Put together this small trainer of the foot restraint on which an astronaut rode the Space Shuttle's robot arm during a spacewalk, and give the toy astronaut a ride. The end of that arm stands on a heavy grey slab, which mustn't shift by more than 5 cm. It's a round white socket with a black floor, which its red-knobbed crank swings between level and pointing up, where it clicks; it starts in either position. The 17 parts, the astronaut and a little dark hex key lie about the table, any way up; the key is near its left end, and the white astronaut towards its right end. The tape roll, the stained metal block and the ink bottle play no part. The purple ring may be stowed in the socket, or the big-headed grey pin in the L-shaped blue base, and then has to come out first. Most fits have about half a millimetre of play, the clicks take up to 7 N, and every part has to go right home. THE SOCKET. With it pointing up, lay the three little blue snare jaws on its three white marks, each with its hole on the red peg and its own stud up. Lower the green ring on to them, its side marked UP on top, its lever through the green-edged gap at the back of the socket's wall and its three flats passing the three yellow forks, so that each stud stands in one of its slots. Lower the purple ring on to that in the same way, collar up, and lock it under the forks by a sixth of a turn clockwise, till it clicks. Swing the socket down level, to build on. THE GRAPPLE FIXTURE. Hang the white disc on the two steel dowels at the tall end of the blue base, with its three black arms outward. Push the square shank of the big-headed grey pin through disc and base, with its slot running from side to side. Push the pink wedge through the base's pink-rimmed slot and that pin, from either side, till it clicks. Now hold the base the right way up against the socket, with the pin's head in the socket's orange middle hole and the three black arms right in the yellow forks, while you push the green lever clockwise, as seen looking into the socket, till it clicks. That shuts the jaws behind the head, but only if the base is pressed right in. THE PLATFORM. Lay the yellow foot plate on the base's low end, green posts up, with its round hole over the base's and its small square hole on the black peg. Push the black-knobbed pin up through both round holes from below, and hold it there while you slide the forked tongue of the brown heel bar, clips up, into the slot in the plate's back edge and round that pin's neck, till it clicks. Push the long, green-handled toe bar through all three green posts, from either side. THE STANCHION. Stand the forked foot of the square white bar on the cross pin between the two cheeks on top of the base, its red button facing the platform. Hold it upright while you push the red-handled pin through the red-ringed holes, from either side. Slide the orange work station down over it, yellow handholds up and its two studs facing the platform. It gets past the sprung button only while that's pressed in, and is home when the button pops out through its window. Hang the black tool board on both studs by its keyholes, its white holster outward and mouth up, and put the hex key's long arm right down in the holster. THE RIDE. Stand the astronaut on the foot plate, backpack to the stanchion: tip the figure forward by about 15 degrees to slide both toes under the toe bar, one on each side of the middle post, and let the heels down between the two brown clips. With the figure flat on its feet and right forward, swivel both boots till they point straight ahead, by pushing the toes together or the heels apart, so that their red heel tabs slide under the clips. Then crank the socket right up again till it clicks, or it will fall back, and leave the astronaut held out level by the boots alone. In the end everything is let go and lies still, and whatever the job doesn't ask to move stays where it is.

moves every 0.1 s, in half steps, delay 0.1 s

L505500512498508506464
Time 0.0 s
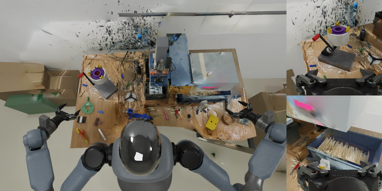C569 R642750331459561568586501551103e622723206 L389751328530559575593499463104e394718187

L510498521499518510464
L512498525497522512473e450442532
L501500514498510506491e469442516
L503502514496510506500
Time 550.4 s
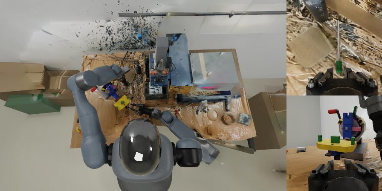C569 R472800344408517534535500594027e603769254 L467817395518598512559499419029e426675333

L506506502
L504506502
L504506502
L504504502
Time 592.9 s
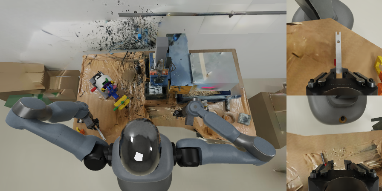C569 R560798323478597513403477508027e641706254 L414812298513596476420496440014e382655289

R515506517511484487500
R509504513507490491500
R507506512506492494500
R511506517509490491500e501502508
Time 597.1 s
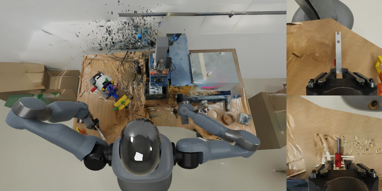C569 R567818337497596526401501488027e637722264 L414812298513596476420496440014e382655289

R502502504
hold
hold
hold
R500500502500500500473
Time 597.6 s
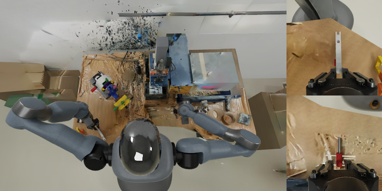C569 R567819338498596527401501488027e637721264 L414812298513596476420496440014e382655289

R500500502500500500473
R500500500500500500483
R500500500500500500486
R500500500500500500486
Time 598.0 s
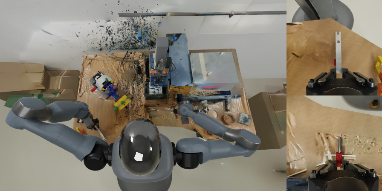C569 R567819338498596527401501488014e637720264 L414812298513596476420496440014e382653286

R500500500500500500486
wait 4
R487470485494506506490 L490470521514504501490
R476438470489510513490 L479442542530508502490
R480446479493508511490 L485446541526506502490
R485476485495506508490 L494466523516504501490
R487492483492504507490 L493476519512504501490
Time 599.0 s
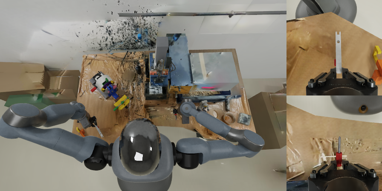C569 R563811332491598520400492494014e638716263 L411803305511599492417504444014e384646278

R489490485492504507490 L493478519512502501490
R487490485492506507490 L494478521512502501490
R489492485494506506490 L494476521512504501490
R493494492496504504490e504482502 L493484515508502501490
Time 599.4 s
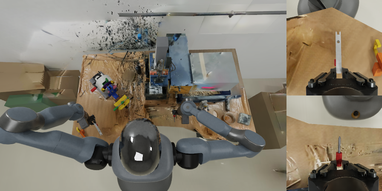C569 R560809329487598515401487499014e639715263 L410798309510599499416508447014e385642273

R493494490494504504490e502482504 L495484514508502499490
R491492489494506506490 L495480518510504499490
R489494487494506506490 L494476523512504501490
R489494483492506507490 L494478523512502501490
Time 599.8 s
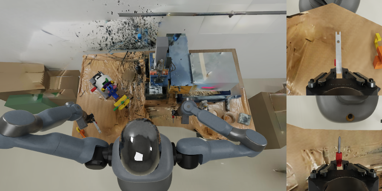C569 R558808326483598511402482503014e639712264 L409795312510599506415512449014e386639269

R487494483492506507490 L496478522512502501490
R489494487494506506490 L494478523512504501490
R493494490496504504490 L495484514508504499490
R493494490494504504490 L495484514508502499490
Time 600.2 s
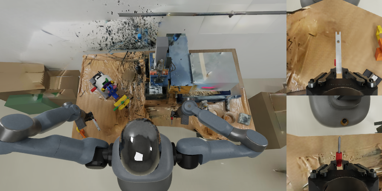C569 R555807323479597507403478507014e639712263 L409791315510599512414515452014e388637265

R489494487492506507490 L496480520510502501490
R489494489494508506490 L496476524512504501490
R489494489494508506490 L498476522512504501490
R487492485492506507490 L496476520512504501490
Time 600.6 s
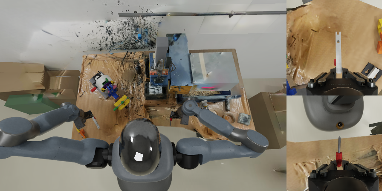C569 R553806320475597504404474512014e639711263 L408787319510598518413518455014e389635261

R489492485492506507490 L498476520512504499490
R493496490494504504490 L497482516508502499490
R493496490494504504490 L497482518508504501490
R489494489494506504490 L498478520510504501490
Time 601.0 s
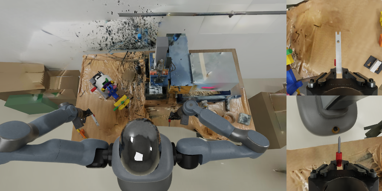C569 R550805317470595500406471517014e640710262 L408784323511596525412521458014e390633257

R489492489492508507490 L498476522512504501490
R489492487492506507490 L498476522512504499490
R491494491492506505490 L500476522510504499490
R489494489492508505490 L496476522510504501490
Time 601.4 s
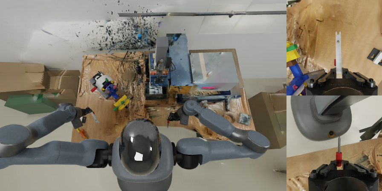C569 R547804315466594496408468523014e640710262 L408779327512594531410524463014e391632254

R491494493494506504490 L497480518510504501490e500500478
R491494493494504504490 L497480516510504501490e498502476
R489492491494506506490 L501478518510504499490
R489492491492508507490 L502476522510504499490
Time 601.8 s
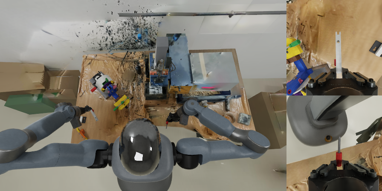C569 R544802313461592493411465529014e640709262 L408775331513592538409526468014e392632249

R491492487492508505490 L500476522512506501490
R489494489492506505490 L498476522512506501490
R487492487492506507490 L500476520510504499490
R491496493494506504490 L499480516508502499490
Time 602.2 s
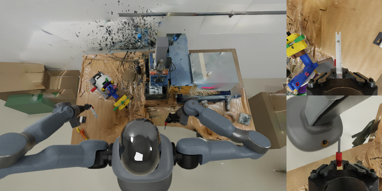C569 R542801310457590490414463534014e640709261 L408771334515589543408528473014e392632247

R493496492494506502490 L497480518510504501490
R491494491492506505490 L500478520510506501490
R489492491492506507490 L502476520512506501490
R489492491492508505490 L500474522512504501490
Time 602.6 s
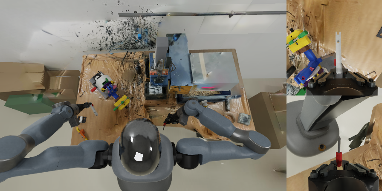C569 R539799308453587487417461540014e640708261 L409766338516585549407530479014e393632244

R489492489490508505490 L502474520510504499490
R489492487490508507490 L504474522512506499490
R495496492494504502490 L499482516508504501490
R495496492494504502490 L499484514508504501490
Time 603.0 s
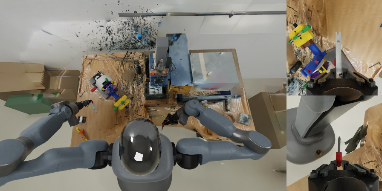C569 R537797306449585485420461546014e640708261 L410763341518582554406531484014e393632241

R487492493492508505490 L503478518510506501490
R487492493492510505490 L504474522512506499490
R489492491492508505490 L504474522512506499490
R487492487490506507490 L502476522512506501490
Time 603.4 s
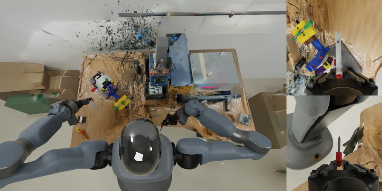C569 R534795305445582483425460552014e640707260 L411758345521578559406532490014e392632239

R489492489490506505490 L504476520510506501490
R489492491490508505490 L505476518510506499490
R487492493490508505490 L506474520512506501490
R489492491490508505490 L506476520512506501490
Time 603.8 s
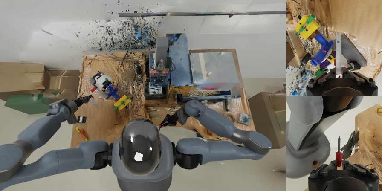C569 R532793303441579481428461558014e640707260 L412754348523574563405532496014e392633237

R489492491490510505490 L508476519512508499490
R487490491490510505490 L508476519512508499490
R489492491492506505490 L501480518510506501490
R489492491492506505490 L505480516510506501490
